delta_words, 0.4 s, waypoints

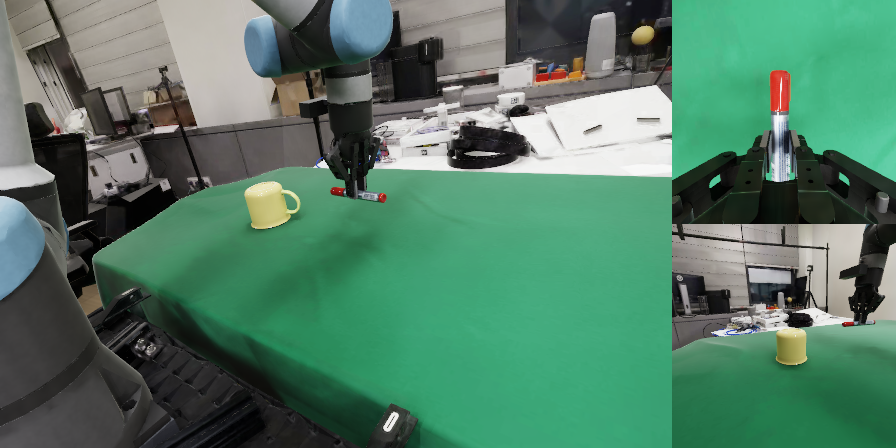R 1 213 658, -7 99 7, 69 0 72, 16. Camera 314, -7 39 92, 99 17 0

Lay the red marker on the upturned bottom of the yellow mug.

R left 109 up 30 away 103 ccw 14 close 16
